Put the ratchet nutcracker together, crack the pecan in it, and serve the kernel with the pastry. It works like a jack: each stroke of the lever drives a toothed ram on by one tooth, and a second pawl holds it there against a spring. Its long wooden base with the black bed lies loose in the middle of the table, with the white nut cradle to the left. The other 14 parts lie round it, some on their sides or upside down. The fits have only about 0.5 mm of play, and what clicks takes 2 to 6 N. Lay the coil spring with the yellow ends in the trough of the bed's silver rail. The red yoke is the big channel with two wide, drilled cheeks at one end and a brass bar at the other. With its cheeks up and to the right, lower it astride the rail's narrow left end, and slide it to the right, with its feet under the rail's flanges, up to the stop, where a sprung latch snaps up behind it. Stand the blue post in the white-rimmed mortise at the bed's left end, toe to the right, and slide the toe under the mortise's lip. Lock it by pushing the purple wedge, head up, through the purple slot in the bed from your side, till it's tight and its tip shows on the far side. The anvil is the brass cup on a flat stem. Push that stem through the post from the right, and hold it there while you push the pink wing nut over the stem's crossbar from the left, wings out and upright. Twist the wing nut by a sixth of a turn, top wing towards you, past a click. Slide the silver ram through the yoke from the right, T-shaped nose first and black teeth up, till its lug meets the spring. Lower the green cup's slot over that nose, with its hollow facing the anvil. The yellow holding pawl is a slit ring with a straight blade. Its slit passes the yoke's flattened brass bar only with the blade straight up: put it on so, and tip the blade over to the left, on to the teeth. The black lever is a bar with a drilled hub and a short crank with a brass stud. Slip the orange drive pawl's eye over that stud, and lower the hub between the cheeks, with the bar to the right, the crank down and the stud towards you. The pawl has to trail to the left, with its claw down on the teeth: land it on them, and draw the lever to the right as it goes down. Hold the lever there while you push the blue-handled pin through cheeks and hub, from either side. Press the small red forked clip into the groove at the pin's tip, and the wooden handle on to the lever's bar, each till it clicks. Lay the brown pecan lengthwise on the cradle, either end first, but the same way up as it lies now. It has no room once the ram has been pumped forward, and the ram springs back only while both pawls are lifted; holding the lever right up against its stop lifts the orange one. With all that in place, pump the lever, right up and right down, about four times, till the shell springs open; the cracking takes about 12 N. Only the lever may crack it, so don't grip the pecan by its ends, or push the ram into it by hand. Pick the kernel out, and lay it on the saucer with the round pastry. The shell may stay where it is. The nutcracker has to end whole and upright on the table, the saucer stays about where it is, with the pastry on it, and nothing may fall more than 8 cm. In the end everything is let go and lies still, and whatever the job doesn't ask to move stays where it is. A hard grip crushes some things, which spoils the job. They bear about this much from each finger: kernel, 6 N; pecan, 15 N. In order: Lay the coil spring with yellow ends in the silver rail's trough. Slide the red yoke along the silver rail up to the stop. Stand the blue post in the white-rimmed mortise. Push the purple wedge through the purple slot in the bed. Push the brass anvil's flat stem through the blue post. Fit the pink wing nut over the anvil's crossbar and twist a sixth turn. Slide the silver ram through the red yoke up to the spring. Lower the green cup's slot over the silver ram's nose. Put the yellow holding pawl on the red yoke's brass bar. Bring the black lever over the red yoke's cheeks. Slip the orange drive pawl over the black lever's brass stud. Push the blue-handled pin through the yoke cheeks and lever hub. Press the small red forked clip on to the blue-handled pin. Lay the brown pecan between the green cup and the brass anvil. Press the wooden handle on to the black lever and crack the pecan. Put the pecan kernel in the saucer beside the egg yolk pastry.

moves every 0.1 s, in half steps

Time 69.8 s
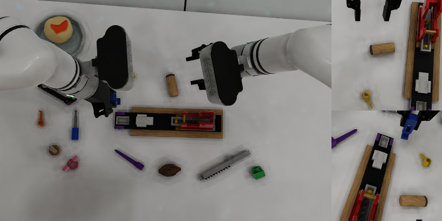C578 R515716317451586516480471594041e580627260 L474715300519598504504504400018e417612267

L512502463493510490490
L509500472496508492490
L509500474496506494490
L505500482498504494490
L501506490
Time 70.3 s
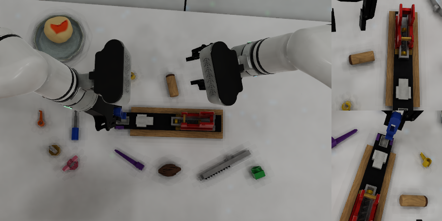C578 R515716317451586516480471594041e580627260 L476716294525597500498501400018e414615265

L500512494
L502514498
L504514496
L504512496498502498490
L502508496
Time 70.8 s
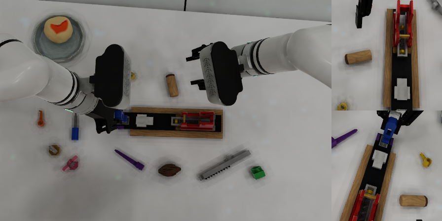C578 R515716317451586516480471594041e580627260 L476719293526597500497500400018e414617264

hold
hold
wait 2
L500502500
L500506500
L500508498
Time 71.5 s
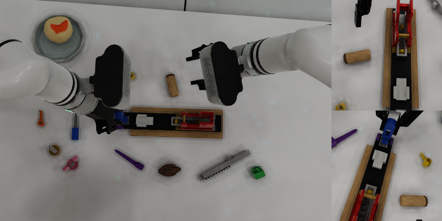C578 R515716317451586516480471594041e580627260 L476720293526596499497500400018e414618264

L500508500
L500510502
L502514502
L502510500
hold
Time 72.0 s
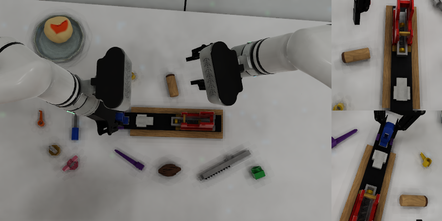C578 R515716317451586516480471594041e580627260 L476722293526596499497500400018e415619264

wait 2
L500504500
L500508500
L504506500
L510502499
L514500501
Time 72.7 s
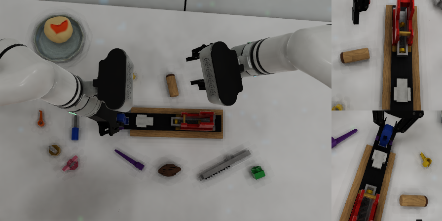C578 R515716317451586516480471594041e580627260 L477723293526596499497500400018e416620264

L516500501
L510500501
L504500502
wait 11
L502500500
L500500500
L500500500500500500514
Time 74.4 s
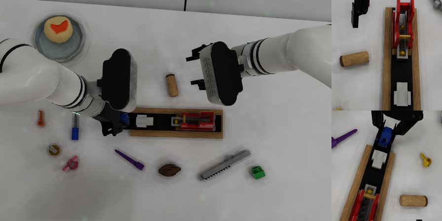C578 R515716317451586516480471594041e580627260 L479723293526597499497500400019e417620264

L500500500500500500514
L500500500500500500512
hold
hold
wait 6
R513476489 L496486500
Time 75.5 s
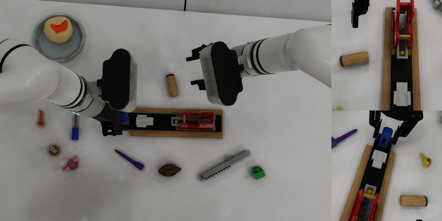C578 R515715316451586516480472594041e582626260 L479723293526596499497499400031e417620264

R527450479500500496500 L494474500
R539448482 L490472505
R551460479502500492500 L488472497502510508491
R560470467500500492500 L487470489507520512491
R556476469500500492500 L489472489507522512492
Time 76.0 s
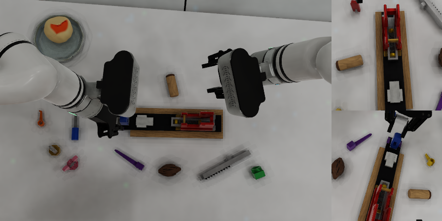C578 R524704309454588515479473594041e595620256 L477716290522598499488501401023e415615265

R560488467499502490500 L485478491505522514500
R562496461501502490500 L487478489507524514500
R562502463501500490500 L491480488507524512500
R562502465500500492500 L489482491505524514500
R564500461500502492500 L489480489503526516500
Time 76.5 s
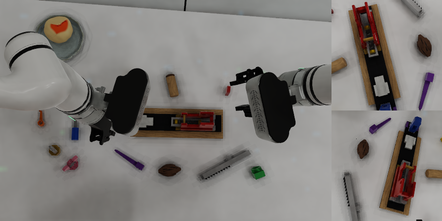C578 R537703300461591516477474594041e605616249 L474711287510599499468502405021e418609269

R560500461500502492500 L493482488503524512500
R560500461499502490500 L493482488503524512500
R560500461499502490500 L491482486503524514500
R558502463500502492500 L495482488503522512500
R539502478 L498488494502514508500
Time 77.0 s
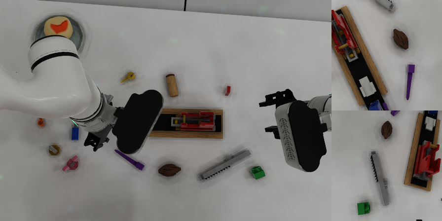C578 R550703290467593515477476594041e614612241 L473707283500600500450500413021e422606272

R529500484502502496500 L498496500500506504500
R525498485
R529500482500500496500
R525500487
R517498489500500496500
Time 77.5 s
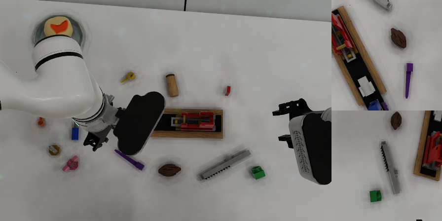C578 R556703286469594516476476594041e617610236 L473707283499600499449499414021e423605272

R516498491
R516498491
R516500491
R514498491500500498500
R510498495
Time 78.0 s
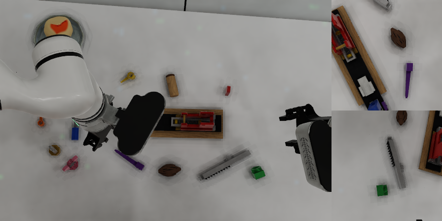C578 R559703284471594516476477594041e618609234 L473707283499600499449499414021e424606272

R506498498
R504498500
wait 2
L515518483
L532538466
L546548456
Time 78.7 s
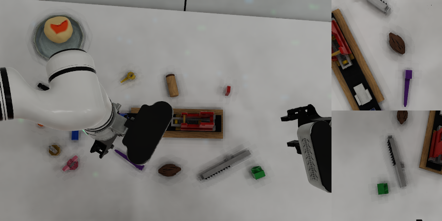C578 R560703284471594516475477594041e619609234 L476711280498600500450499414021e426609273

L532532468
L532532468
L532538468
L538540462
L530532470
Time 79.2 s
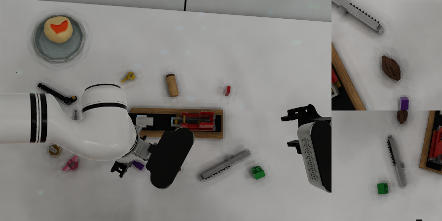C578 R560703284471594516475477594041e619609234 L484720272499600500449499414021e433616272

L519520481
L511520487
L508524492
L507524490
L508520494
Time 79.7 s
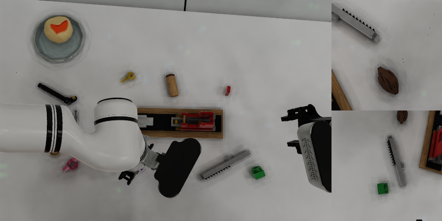C578 R560703284471594516475477594041e619609234 L487725270499600500449499414021e436620271

L506516494
L506510496
L502512496
L500514498
L500514498
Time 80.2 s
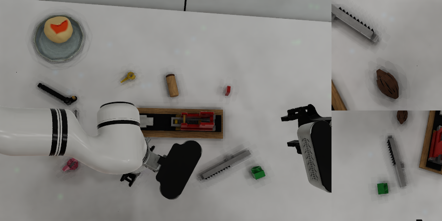C578 R560703284471594516475477594041e619609234 L487728269499600500449499414021e437622270

L502508498
L502504498
L502502498500500498491
L500502500500500498491
L500500500500500500487
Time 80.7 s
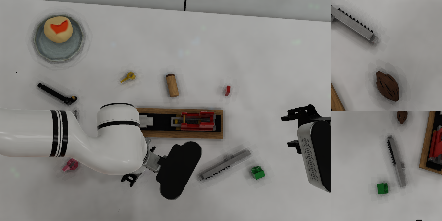C578 R560703284471594516475477594041e619609234 L487729269499600500449499414013e437623270

L498500500500498500489
L498500500500500500491
L500500500500500500495
L500500500500500500495
L500502500500500500495
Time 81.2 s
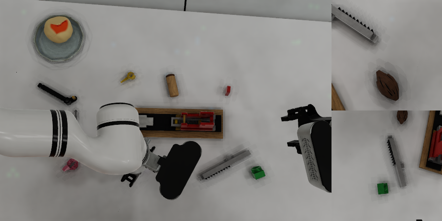C578 R560703284471594516475477594041e618609234 L487729269499600500449499414012e437623270

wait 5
R472492503498504506500 L500488500
R442482507495506512500 L500474500
R424476510493504516500 L498466502
R427486512493506516500 L480466501502494500490
R424494510493506518500 L466466496502486500490
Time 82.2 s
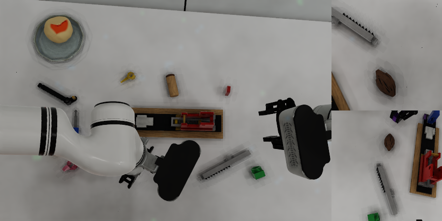C578 R546700286462592513483480596041e615612239 L486722268500600500451500413012e434620271

R422496508493506518500 L454468496502484502490
R420496510491506519500 L470482502500460502490
R420498510491504519500 L488494505500436502490
R420498510493504516500 L498500502502432500490
R420498508491506517500 L498500496500434500490
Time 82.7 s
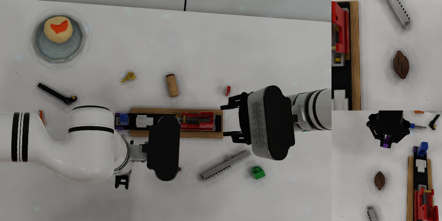C578 R528699288449586509492485599041e608619245 L481719268500600500497500400012e427621268

R420498510491506519500 L498500496500432500490
R420498510491506519500 L498502498500434500490
R420506508491504517500 L500502496500434500490
R420512508491504517500 L500500498500430500490
R424514506491504517500 L500500496500434500490
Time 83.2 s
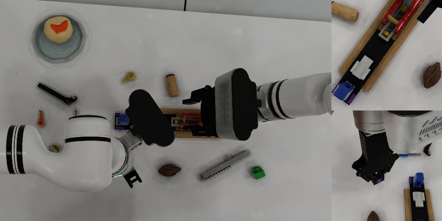C578 R510701291438578505499493600041e598627249 L481719268500600500558500419012e425627264

R434530505491504515500 L498502496500432500490
R444548503493502512500 L500500496500430500490
R450554501493502510500 L500500496500434500490
R456558500495502510500 L502500496500434500490
R462564500494502508500 L500502496500432500490
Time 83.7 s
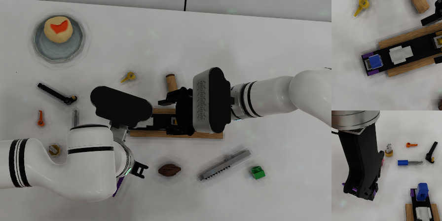C578 R499714293431573502501498600041e586636250 L481719268500600501595501470012e426634259

R468562496494504506500 L502500496500436500490
R474534495496502504500 L500500496498462500490
R484510497 L502500496500446500490
R492500500 L498500498500410500490
L500502494500398500490
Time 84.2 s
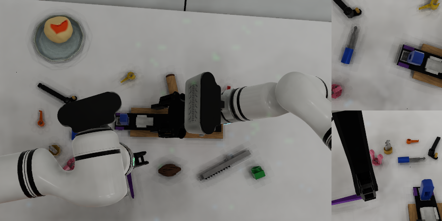C578 R496721293430571502503500600041e579640249 L481719268500600501594500534011e430641253

L502502494498398500490
L504502494498398500490
L502502494500396500490
L502500492500398500490e527514485
L502500492498398500490e524508493
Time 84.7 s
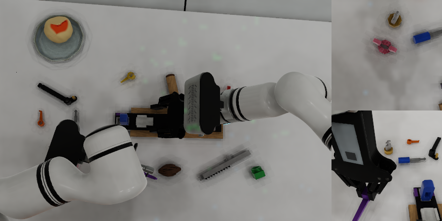C578 R495721293430571502503500600041e579640249 L481719268500600500524500597012e438648245

L502498500500400500490
L502500498500398500490
L504502492498398500490
L502500492498398500490e521508487
L504500492500398498490e512502495
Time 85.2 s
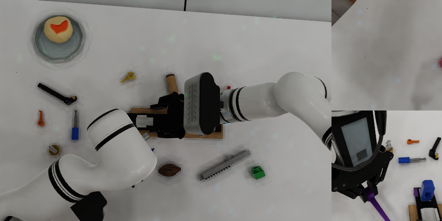C578 R495721293430571502503500600041e579640249 L481719268500600500433499574012e445652241

L500500498500398500490
L500500498500398500490
L502500496500398500490
L488514495498438500490
L478526495498478498490
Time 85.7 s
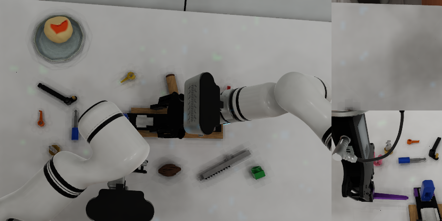C578 R495721293430571502503500600041e579640249 L480721268500600500400500508012e445652239

L472528497500490500490e454498500
L476522497500492500490e452492511
L478516501500494500490
L484510503
L492510504
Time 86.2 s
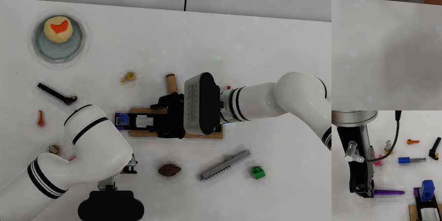C578 R495721293430571502503500600041e579640249 L476726267500600500400500502012e438652239

L497510510e477484525
Re504492506 L499508512e476480531
Re506492506 L497506518
R504500502 L499508514
L500504508
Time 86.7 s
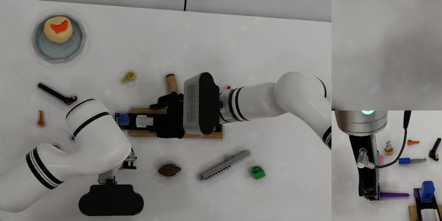C578 R495720293430571502502500600041e579639250 L475728270500600500400500502012e436649243

Le491492513
Le491492511
hold
hold
hold
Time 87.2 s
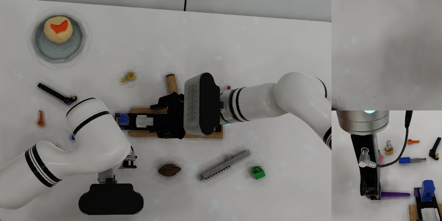C578 R495721292430571502503500600041e579639250 L475728270500600500400500502012e435648244

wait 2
R492508500
R484516501
R480516499
R480510499
R484508499
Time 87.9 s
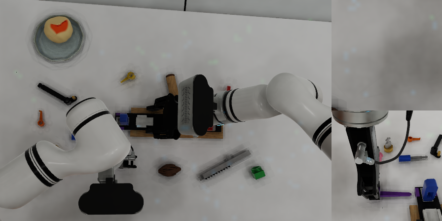C578 R493724293430572502503500600041e575640250 L475728270500600500400500502012e435648245

R484506499
R484508499
R484508499
R488504499
R492500500
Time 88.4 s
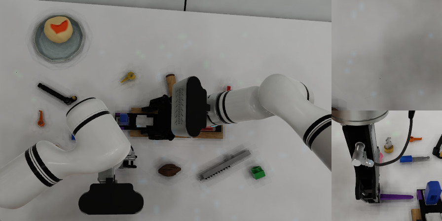C578 R491726292430571502503500600041e572641251 L475728270500600500400500502012e435648245

R496500500
R496498500500498502491
R498498498500498502491
R496498498500500500482
R498500500500500500482
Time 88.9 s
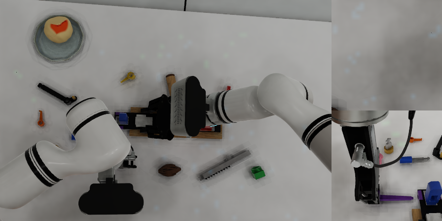C578 R490726292430571502502500600036e572641251 L475728270500600500400500502012e435648245

R500500500500500500491
R500500500500500500491
R500500500500500500491
R500502500
hold
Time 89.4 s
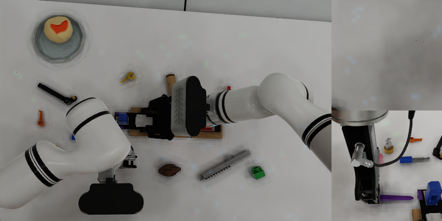C578 R490726293430571502502500600036e572641251 L475728270500600500400500502012e435648245

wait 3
L498500502
L498500506
L496500508
L498500508e489486519
L498500508e487484523
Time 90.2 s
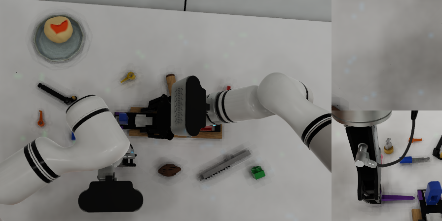C578 R490726293430571502502500600036e572641251 L475728271500600500400500502012e434647246

L499498510
L499498510
L500500508
L501500512
L501500514e495484522
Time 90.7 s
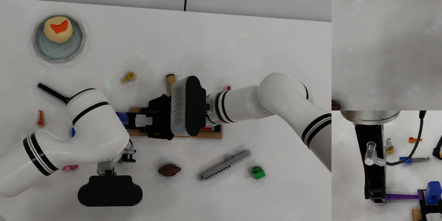C578 R490726293430571502502500600036e572641251 L475728273500600499400500502012e433645249

L501500514e493482522
L501498514
L500498506
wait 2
L500498506
L500500508
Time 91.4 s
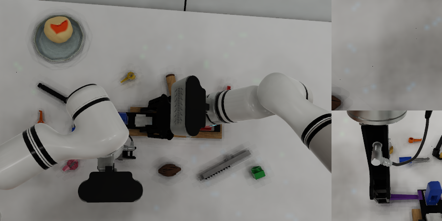C578 R490726293430571502502500600036e571641251 L475728274500600499400500502012e432643252

L499500510
L499500510500502500490
L499500514e501486518
L501500518e503484520
L501498518
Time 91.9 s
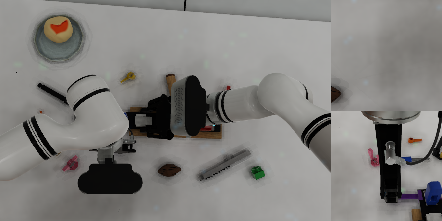C578 R490726293430571502502500600036e571641251 L475728278500600500400500503012e433641254

L501498510
L501500510
L501500514
L501500516
L501500514
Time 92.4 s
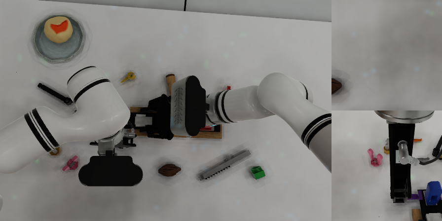C578 R490726293430571502502500600036e571641251 L475728281500600499400500503012e434640256

L500500508
Le500492508
Le498492508
hold
hold
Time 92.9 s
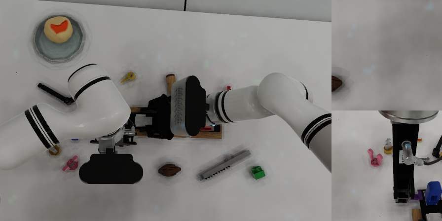C578 R490726293430571502502500600036e571641251 L475728281500600499400500503012e434639257

hold
L500500506
L501500512
L501500512
L501500512
L501502514
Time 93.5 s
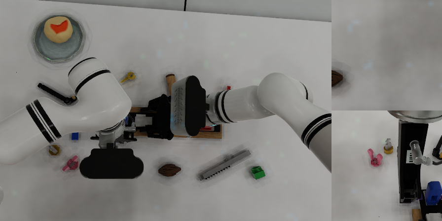C578 R490726293430571502502500600036e571641251 L475728283500600498400500503012e435638258

L501502516
L501502514
L501500512
L501500512
L501502512
L501502512
L501500512
L501500510
L501500510
L501500510
L501500510
L501500510
L501500510
L501500510
L500500506
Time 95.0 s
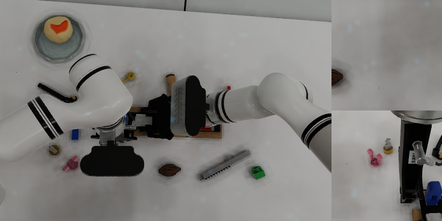C578 R490726293430571502503500600036e571641251 L475728283499600498400500503012e436638259

L500500502500500500490
R500500500500500500514 L500500502500500500514
R500500500500500500506 L500500502500500500514
L500500502500500500512
R500500506 L502500494
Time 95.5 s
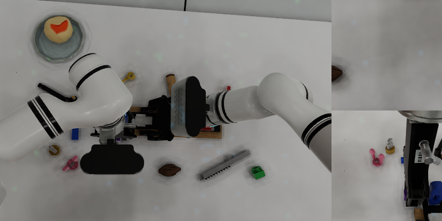C578 R490726292430571501502501600042e572641251 L475728285499600499400499503024e436637259

R500500504 L502500494
L502500494
L500500496
hold
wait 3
R506494502 L500484498
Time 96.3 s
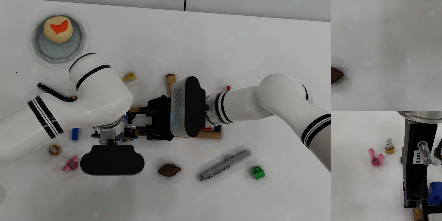C578 R490726292430571501502500600041e572641251 L475728284500600498400500503024e435637259

R510490501 L500470500
R516482501 L490450503502492502491
R520476499 L476436505504486504491
R520480499 L476448503504488504494
R512490499 L462466504506480506500
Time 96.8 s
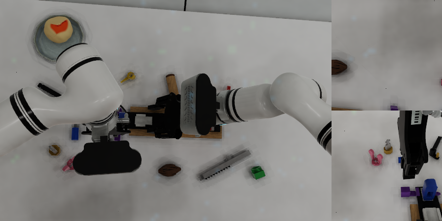C578 R494722293430571502503500600041e578640250 L472715285498600501400498494017e431634260

R502496498 L450474503508470506500
R496496498 L438484507510466507500
R496496498 L438492505510466507500
R496496498 L440496505510466505500
R498496500 L440500505510466505500
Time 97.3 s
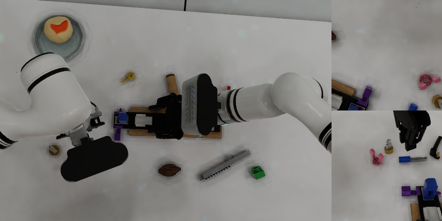C578 R494722292430571502502500600041e578640250 L458712286491599508407495464017e423635256

R498498500 L440502505512466505500
L442502503512466505500
L444504503510468503500
L450504503510474501500
L462504502508480502500e486516469
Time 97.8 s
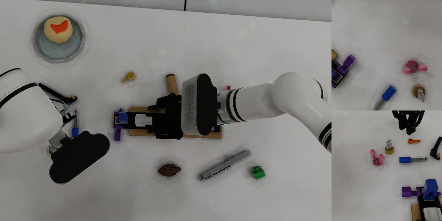C578 R494722292430571501502500600041e578640250 L445712287485598515420497441017e416638249

L472508501506484502500e495516472
L482512499506486500500
L486512499506488500500
L488510501504490500500
L490508501502492500500
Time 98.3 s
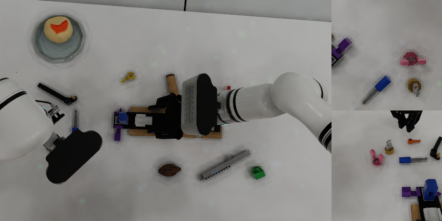C578 R494722292430571502502500600041e578640250 L440714288482597517426498433017e414640244

L488508501504492500500
L488508501504492500500
L492506500502494500500
L496504502
Re502492506
